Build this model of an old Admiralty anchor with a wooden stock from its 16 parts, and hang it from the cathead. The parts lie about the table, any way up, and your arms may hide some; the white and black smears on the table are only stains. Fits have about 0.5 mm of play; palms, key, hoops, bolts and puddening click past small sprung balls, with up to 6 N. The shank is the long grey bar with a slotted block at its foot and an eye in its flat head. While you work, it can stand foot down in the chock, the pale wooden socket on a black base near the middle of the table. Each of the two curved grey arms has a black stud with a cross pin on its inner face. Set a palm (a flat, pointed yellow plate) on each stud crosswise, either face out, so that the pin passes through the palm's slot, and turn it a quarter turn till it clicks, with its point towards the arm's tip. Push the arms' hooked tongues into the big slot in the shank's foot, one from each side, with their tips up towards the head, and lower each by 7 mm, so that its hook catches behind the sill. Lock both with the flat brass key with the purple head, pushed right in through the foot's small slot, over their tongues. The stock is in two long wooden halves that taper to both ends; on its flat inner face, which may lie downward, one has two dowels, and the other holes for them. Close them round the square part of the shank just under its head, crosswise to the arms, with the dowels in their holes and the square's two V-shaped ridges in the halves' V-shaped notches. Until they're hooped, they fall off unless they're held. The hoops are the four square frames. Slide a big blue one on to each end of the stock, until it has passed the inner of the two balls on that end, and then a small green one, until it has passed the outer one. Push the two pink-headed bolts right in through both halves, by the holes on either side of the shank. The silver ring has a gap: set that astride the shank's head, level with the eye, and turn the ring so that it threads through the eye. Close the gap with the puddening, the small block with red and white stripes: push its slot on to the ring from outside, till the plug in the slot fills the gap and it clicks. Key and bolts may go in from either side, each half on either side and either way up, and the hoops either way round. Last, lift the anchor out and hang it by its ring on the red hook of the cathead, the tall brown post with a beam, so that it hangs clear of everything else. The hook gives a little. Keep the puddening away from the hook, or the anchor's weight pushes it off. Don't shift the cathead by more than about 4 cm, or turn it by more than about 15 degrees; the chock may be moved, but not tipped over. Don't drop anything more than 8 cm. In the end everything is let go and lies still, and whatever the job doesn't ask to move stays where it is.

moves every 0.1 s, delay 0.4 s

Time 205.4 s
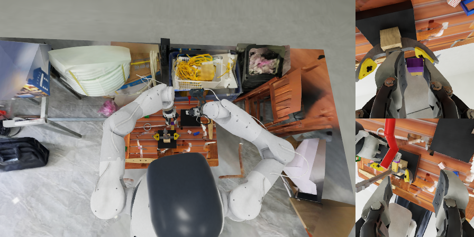C573 R518765342456586526589539524055e610718280 L493796336517593466598481497021e439699305

L490512501500499504490
L496508496499499502490
L497505493499499503490
L497505492500499503490
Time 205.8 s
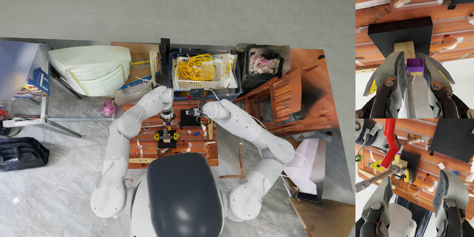C573 R518765342456586526589539524055e610718280 L486807338509594466600490499021e444707304

L497504492500499503490
L497502493
L498502495500500502490
L497502495500500503490
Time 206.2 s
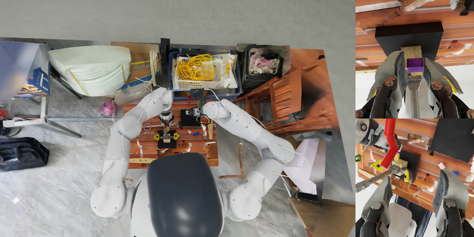C573 R518765342456586526589539524055e610718280 L484810337505594466600495501021e444709303

L499501496
L500500498
hold
hold
